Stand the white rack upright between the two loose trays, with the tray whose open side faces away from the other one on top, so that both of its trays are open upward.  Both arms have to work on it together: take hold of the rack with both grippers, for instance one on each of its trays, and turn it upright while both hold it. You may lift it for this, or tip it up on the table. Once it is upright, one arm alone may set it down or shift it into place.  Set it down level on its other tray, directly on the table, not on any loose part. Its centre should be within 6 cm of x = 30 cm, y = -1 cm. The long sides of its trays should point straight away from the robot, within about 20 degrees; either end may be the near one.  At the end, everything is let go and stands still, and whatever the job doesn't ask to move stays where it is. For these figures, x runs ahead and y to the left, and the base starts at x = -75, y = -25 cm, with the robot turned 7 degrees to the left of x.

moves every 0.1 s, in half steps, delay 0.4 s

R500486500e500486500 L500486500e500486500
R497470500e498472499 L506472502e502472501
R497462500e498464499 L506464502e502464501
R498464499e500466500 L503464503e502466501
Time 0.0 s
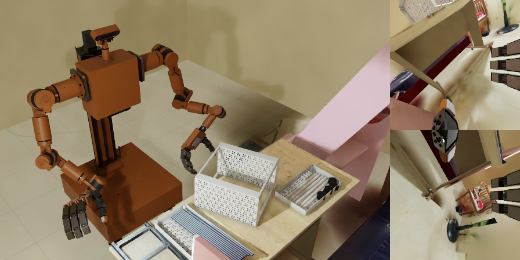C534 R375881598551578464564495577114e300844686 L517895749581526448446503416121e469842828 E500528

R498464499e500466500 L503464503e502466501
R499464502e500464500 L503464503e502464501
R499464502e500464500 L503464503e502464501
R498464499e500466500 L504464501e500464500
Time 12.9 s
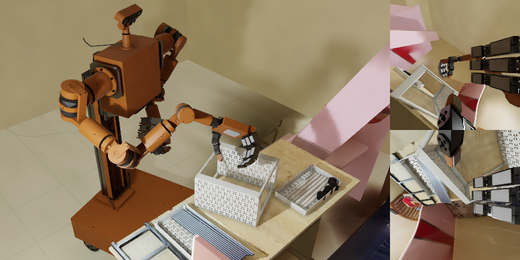C534 R534779597464566435421515559063e431759572 L464795650593509463507400495059e430786761 E500528

B518494514
B519494514
B519494514
B519494514
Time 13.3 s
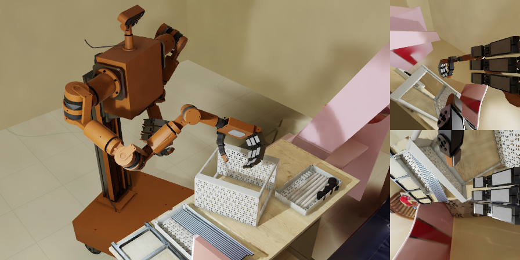C534 R540779596465566434419515557063e438759569 L469795647593509465507400495059e432786758 E500528

B519494515
B519495514
B518495514
B518495515
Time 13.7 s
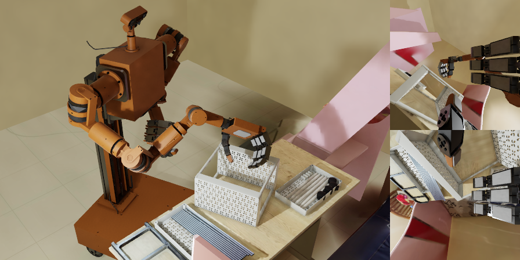C534 R547779596467566433418515555063e445759566 L474795645594509468507400495059e434786754 E500528

B518494514
B519494514
B519494514
B519494514
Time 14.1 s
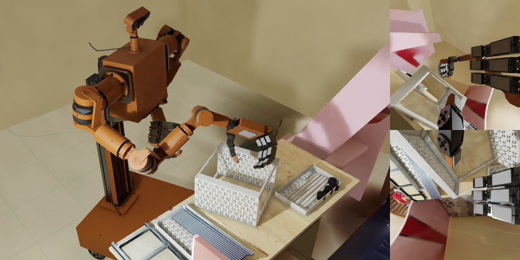C534 R552779596468566432417515553063e451759563 L478795643595509470508400496059e436786752 E500528

B519495514
B519495514
B519495514
B519494514
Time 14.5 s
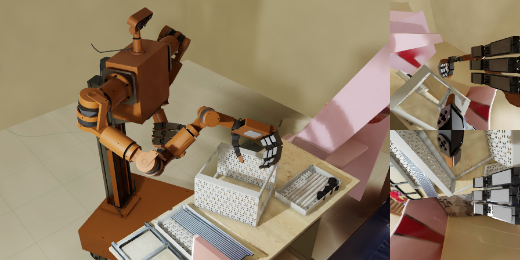C534 R559779595470566431415515551063e459759561 L484795641596509473508400496059e439786748 E500528

B518494514
B518494514
B518494514
B519494514
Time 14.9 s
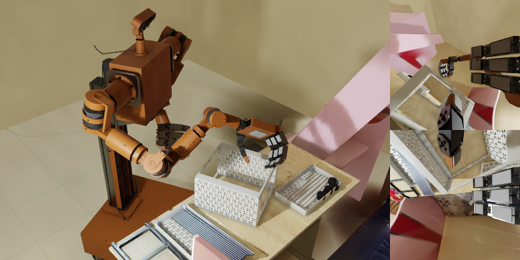C534 R564779595472566431414515549063e465759559 L488795639596509475508400496059e441786746 E500528

B519494514
B519495514
B519495514
B519495515
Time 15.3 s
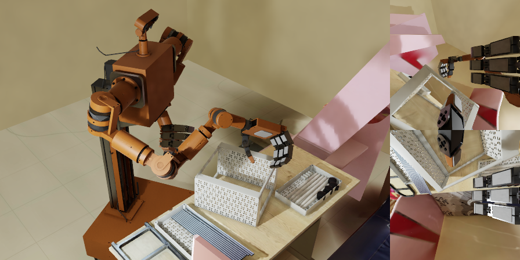C534 R570779596473566430413515547063e472759556 L493795637597509477508400496059e443786743 E500528

B519494515
B514496511
B509497507
hold
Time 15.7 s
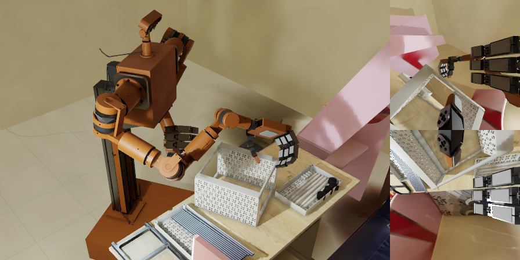C534 R576779596475566429412515545063e478759554 L498795636597509479508400496059e446786740 E500528

hold
hold
hold
hold
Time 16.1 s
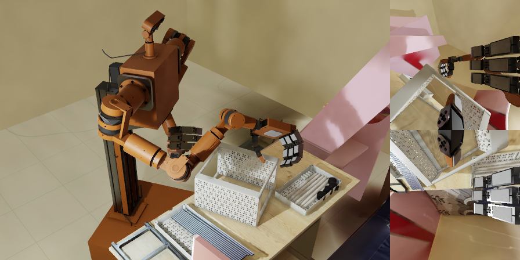C534 R580779596476566429411515543063e484759553 L502795635598509481508400497059e448786738 E500528

E384618
E384618
E431572
E483518
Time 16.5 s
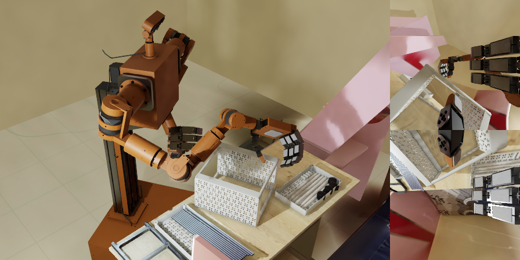C534 R581779596476566429411515543063e484759553 L502795635598509481508400497059e448786738 E494534

hold
hold
R503506500 L507500496
R504512502 L515500496
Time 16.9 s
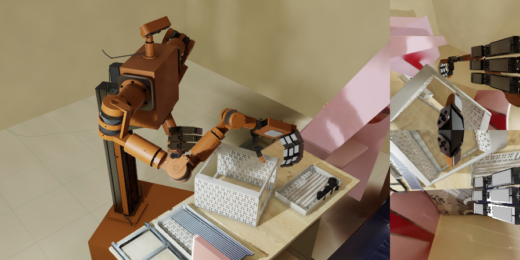C534 R581779596476566429411515543063e484759553 L502795635598509481508400497059e448786738 E477552

R509530508e490532532 L530498493
R515544511e485544544 L543498489e545518509
R514554514 L552498487e556520510
R516556513 L558498488
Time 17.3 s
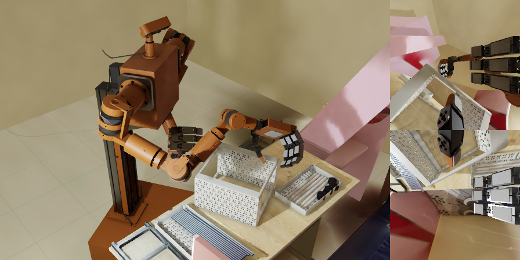C534 R581780596476566429411514543063e484760554 L503795634598508481508400496059e449786738 E477552

R511548507e484530534 L548498486
R507540502e482532534 L537500485
R501530502 L525500489e540506501
R502516499 L513500494e531506508
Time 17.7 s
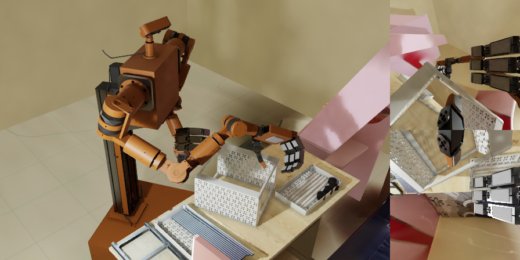C534 R584790599476567429411514543063e481767560 L512795632598508481508400496059e457789738 E477552

R502506499 L509500498
Re497506515
Re497506515
hold
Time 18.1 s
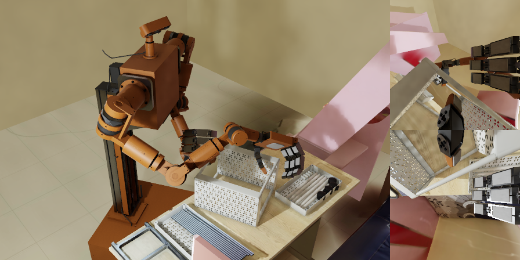C534 R585798599476566429411514543063e479771564 L519795629598509481508400496059e465790736 E477552

hold
hold
R500500500498500501460 L500500500498500501460
R500500500498500501460 L500500500498500501460
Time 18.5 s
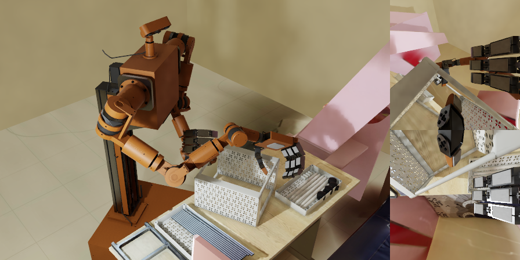C534 R586798599477566429411515543063e478772565 L520796629598509481508400496059e466790737 E477552

R500498500500500500485 L500498500500500500486
R500498500500500500478 L497500500500500500481
hold
hold
